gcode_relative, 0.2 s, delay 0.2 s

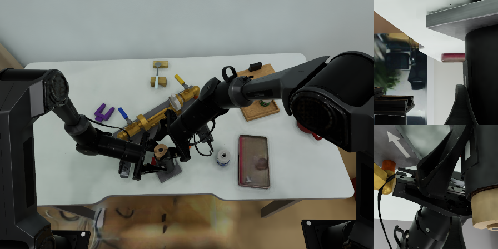R 240 80 150, -19 64 -74, -96 -30 -1, 57. L 236 86 60, -13 -88 -46, 99 -13 -1, 50. Camera -10 0 728, 48 2 -87, -3 -100 -3

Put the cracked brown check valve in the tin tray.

T1 G91 G1 X-0.2 Y-0.6 Z0.1 A0.0 B0.0 C0.0 S57.5
T2 G91 G1 X0.0 Y0.0 Z0.0 A0.0 B0.0 C0.0 S9.6
